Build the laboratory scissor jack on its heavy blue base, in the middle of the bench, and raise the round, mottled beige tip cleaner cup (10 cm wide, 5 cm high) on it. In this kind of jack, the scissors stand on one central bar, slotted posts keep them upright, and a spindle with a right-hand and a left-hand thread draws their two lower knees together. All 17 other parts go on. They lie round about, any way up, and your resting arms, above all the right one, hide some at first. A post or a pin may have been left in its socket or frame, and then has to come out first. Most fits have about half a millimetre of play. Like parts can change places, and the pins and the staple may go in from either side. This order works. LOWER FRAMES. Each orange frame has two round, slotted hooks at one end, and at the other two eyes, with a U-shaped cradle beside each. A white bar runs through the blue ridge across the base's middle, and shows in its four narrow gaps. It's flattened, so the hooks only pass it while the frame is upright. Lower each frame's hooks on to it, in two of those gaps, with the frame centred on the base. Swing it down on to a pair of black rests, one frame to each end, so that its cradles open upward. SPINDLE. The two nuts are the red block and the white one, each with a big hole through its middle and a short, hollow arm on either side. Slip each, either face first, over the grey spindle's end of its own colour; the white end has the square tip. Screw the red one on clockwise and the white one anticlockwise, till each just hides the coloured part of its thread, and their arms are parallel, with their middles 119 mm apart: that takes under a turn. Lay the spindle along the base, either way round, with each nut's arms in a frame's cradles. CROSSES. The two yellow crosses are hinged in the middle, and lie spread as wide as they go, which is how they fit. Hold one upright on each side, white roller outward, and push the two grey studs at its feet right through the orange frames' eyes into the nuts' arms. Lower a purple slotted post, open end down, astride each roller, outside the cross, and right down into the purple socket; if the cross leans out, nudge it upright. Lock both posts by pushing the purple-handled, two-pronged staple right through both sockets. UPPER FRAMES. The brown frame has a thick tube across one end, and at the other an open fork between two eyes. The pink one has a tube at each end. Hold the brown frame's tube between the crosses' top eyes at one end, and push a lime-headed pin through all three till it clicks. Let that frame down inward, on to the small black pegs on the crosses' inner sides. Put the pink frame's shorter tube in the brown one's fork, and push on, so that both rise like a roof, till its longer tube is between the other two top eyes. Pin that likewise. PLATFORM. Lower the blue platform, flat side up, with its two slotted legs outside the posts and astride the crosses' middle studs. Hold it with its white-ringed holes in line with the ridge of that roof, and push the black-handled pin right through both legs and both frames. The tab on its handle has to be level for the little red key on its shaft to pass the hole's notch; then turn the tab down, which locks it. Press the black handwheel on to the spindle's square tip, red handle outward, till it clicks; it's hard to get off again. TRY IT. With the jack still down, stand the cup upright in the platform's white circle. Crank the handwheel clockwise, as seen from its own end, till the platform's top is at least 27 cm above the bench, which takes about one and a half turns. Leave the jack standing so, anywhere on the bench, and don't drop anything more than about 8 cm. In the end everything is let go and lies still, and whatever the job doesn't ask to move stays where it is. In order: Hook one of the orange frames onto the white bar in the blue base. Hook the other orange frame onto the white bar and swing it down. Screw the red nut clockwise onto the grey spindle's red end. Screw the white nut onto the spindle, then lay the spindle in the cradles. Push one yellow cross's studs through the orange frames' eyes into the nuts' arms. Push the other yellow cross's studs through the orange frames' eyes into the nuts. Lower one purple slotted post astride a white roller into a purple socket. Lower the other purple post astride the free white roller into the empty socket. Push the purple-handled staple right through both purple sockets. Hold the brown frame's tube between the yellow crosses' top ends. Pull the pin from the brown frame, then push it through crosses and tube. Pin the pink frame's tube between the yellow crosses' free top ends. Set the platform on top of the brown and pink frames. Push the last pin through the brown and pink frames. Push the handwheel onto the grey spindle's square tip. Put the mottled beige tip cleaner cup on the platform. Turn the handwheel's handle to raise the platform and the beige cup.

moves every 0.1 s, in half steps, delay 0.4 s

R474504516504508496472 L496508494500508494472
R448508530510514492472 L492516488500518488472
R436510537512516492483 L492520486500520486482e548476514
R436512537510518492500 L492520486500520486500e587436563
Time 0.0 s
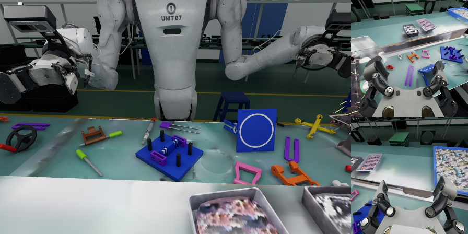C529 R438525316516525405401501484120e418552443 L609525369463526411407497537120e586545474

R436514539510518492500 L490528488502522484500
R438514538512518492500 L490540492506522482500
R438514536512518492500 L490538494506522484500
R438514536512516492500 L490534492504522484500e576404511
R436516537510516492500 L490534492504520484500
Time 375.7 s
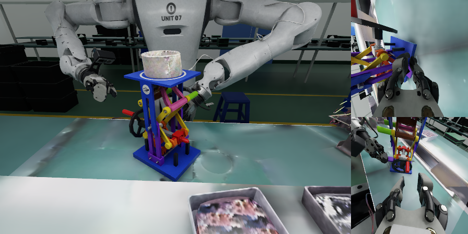C529 R449551382574526438443474422034e368490479 L498583384434565462525566571000e607497410

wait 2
L514474508
L530450516
L536440518500500500534
L536440520500500500534
L520462512500498502525
L506488504500498502507e512500516
L500500500
hold
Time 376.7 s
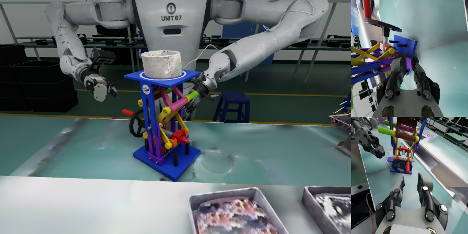C529 R449551382574526438444474421034e368490479 L505572388434565462525566571026e613492414

hold
hold
hold
hold
hold
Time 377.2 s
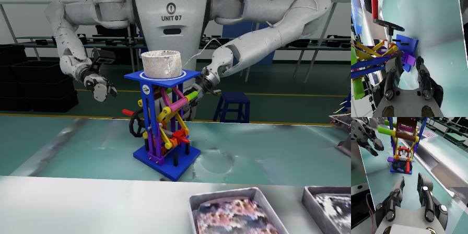C529 R449551382574526438444474421034e368490479 L505570388434564462524567571033e616491418

hold
hold
hold
hold
hold
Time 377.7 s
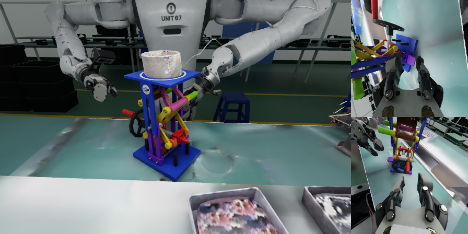C529 R449551382574526438444474421034e368490479 L505571388434565462524566571033e616491418

hold
hold
hold
hold
hold
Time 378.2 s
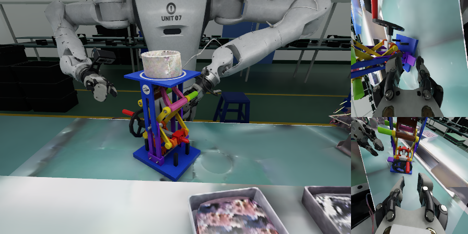C529 R449551382574526438444474421034e368490479 L505571388434565462524566571033e616491418

done
